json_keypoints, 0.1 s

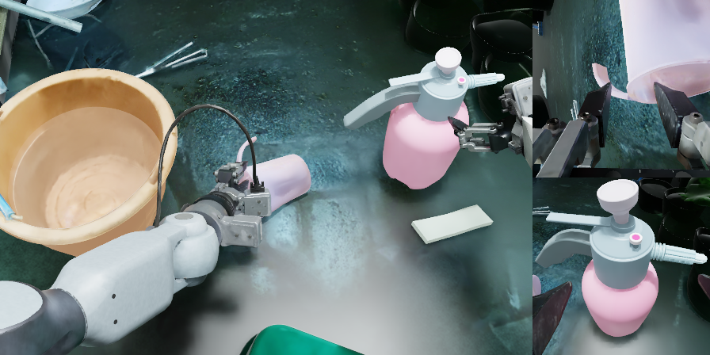R 693 -354 313, 79 26 -56, 37 -93 9, 101. L 708 4 95, 75 -28 -59, -62 -2 -78, 35. Camera 95 -18 1179, 49 -1 -87, -3 -100 0
{"right": {"points": [598.7, -385.8, 379.8, 670.8, -298.5, 307.4, 715.5, -410.4, 318.0]}, "left": {"points": [617.9, 38.0, 166.2, 691.1, 3.8, 73.3, 725.6, 4.7, 116.5]}}

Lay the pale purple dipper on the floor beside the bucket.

{"right": {"points": [598.6, -385.8, 379.5, 670.6, -298.2, 307.3, 715.5, -410.4, 317.7]}, "left": {"points": [595.4, 45.1, 192.8, 668.8, 10.3, 100.3, 703.1, 11.2, 143.7]}}
